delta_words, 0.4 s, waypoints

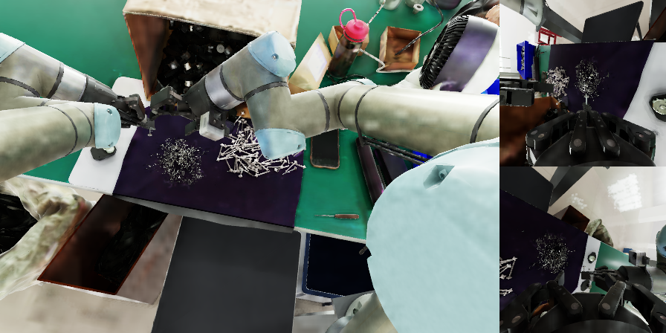R -130 606 393, -67 74 3, -74 -66 -9, 87. L -190 661 426, 66 74 7, -74 67 -8, 2. Camera 747, 7 90 44, 100 -8 0

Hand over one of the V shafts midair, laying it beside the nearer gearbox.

R down 1 near 1 open 1 L left 56 down 38 near 46 tipaway 1 cw 6 tipleft 21 close 2
